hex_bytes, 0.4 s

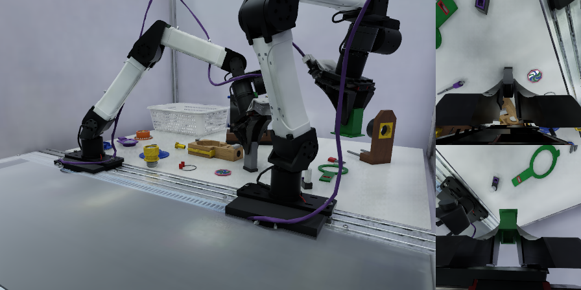R 297 105 706, -13 97 23, 87 0 49, 32. L 97 219 861, 24 86 -44, -88 0 -47, 21. Camera 284, 0 23 97, 100 0 0

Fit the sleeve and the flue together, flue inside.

800800800800800800FFF8127FE8167FA80880B7A3
